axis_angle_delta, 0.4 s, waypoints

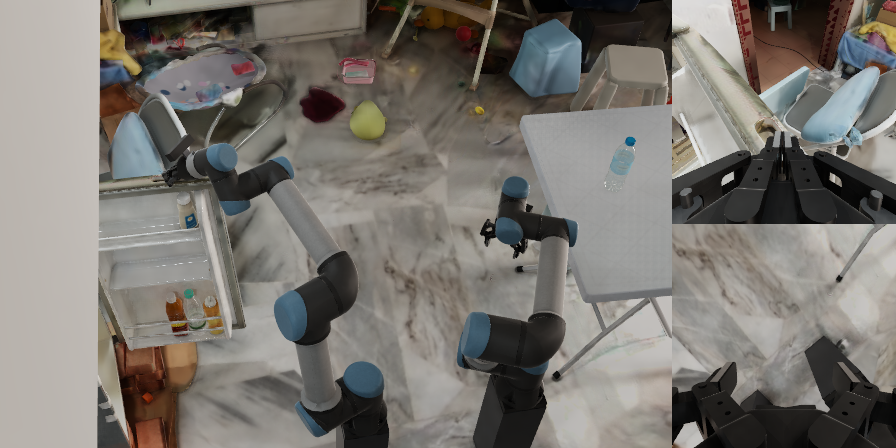R 325 -247 762, 0 -1 -100, -66 -75 0, 85. L 556 729 1041, 49 59 -64, 77 -64 1, 1. Camera -1178 539 2800, 64 -11 -76, -17 -98 0

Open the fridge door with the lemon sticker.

left position: 3.8 -0.4 -0.6; rotation: -0.01 0.25 -0.97 3.1; gripper: 0.0
